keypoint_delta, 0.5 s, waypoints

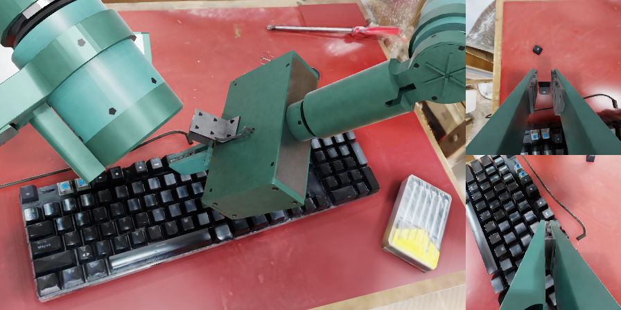R 33 454 238, -56 82 11, 18 0 98, 0. L -106 433 305, -13 88 45, 97 2 24, 17. Camera 509, 17 86 48, 98 -19 0

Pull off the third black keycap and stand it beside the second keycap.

R500500500 L468497566558511445590512489
